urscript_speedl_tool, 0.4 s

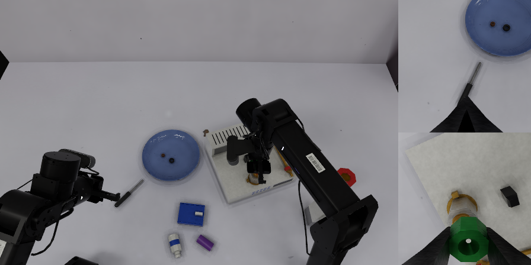R 155 738 343, 1 100 1, 6 -1 100, 32. L -247 657 260, 16 82 56, 96 0 -28, 2. Camera 877, 0 85 52, 100 1 0

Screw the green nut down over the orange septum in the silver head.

speedl(in_tool([-0.029, -0.016, 0.040, 0.01, 0.01, -0.69]), a=5) # right
rq_move(198) # right
speedl(in_tool([0.000, 0.000, 0.000, 0.00, 0.00, 0.00]), a=5) # left
rq_move(251) # left
